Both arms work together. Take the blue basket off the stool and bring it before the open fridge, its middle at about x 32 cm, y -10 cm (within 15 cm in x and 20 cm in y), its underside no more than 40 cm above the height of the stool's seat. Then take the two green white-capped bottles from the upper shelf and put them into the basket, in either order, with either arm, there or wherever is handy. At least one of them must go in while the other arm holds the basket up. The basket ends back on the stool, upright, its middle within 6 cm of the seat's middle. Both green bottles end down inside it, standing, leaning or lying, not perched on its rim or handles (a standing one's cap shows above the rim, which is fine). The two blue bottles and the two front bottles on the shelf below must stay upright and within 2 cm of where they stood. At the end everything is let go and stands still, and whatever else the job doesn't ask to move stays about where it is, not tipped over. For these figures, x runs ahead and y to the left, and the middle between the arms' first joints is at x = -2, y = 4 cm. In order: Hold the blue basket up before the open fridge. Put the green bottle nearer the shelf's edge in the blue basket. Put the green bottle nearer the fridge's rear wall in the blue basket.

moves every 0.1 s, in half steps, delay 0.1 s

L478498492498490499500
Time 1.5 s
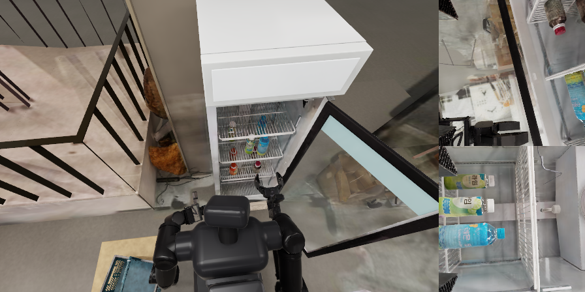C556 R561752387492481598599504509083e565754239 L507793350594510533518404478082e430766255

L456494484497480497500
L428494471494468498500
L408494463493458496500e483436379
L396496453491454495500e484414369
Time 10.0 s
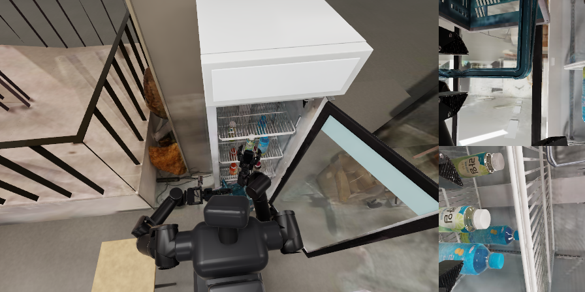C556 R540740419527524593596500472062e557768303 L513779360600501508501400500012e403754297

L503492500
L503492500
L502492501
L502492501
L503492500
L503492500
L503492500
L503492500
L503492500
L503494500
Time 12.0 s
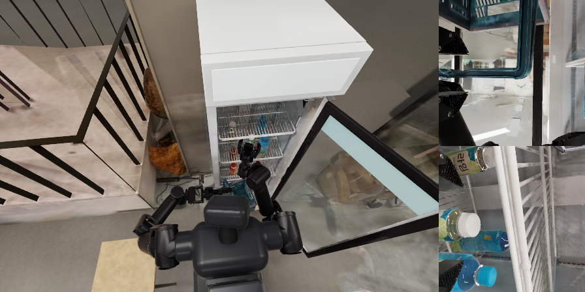C556 R543743433526524593596501473061e562765313 L514778361600500507500400500012e404754298

R510512550500500500492
R512512541498500499494
R509504523e527486520
R505500507e525492510
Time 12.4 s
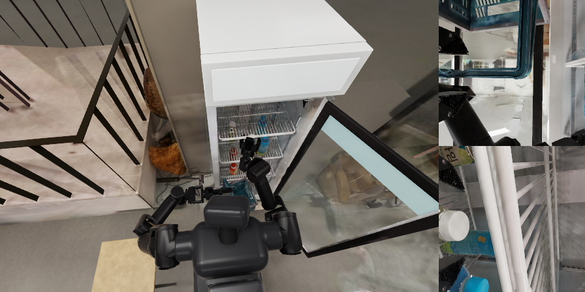C556 R545746442527525593596500472054e566763319 L514778361600500507500400500012e404754298

R499498502501500498460
R497498500502500501460
R500498500502500501460
R500498500500500500463e515494504
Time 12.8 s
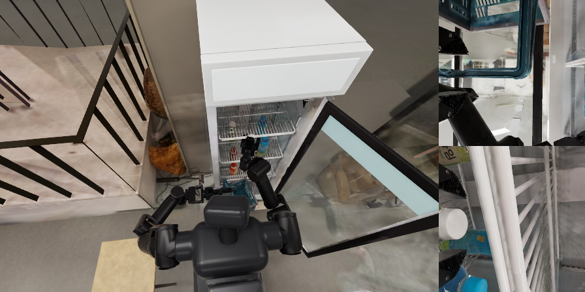C556 R545746443527525593596500472038e569762320 L514778361600500507500400500012e404754298

R500498500500500500463e515494504
R500498500501500498463
hold
hold
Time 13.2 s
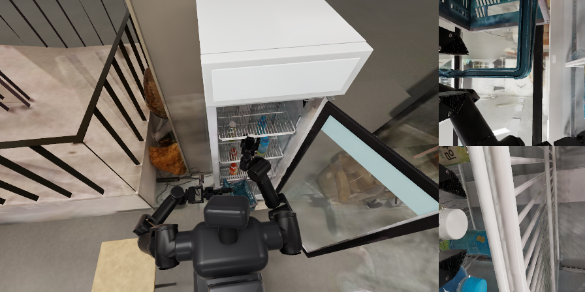C556 R545746443527525593596500473038e570761321 L514778361600500507500400500012e404754298

hold
R500490500
R500482500
R498472493
R495460488e514488517
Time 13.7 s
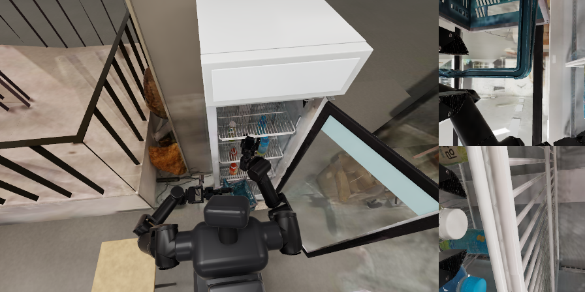C556 R546745443527525593596499472038e571761321 L514778361600500507500400500012e404754298

R489464470e523492506
R486470454504498501490
R472482425503480503490
R465488404502468501490
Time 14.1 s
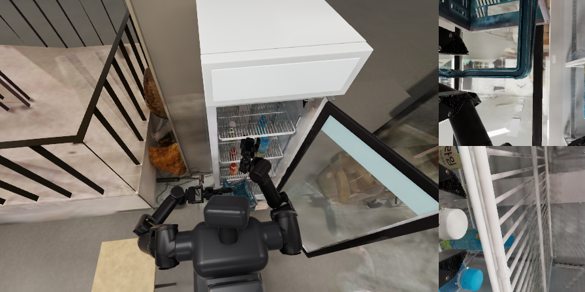C556 R543741435524525594597500475038e575760320 L514778361600500507500400500012e404754298

R473488395503460500490
R469488394503454500490
R478496401501454498490
R479500410503454500490
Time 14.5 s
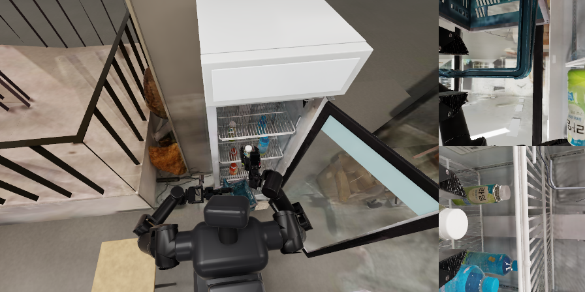C556 R535740415493525597600500507038e591760304 L514778361600500507500400500012e404754298

R488506420503456500490
R490512427501454498490
R495514434501456498490
R495516437501456498490
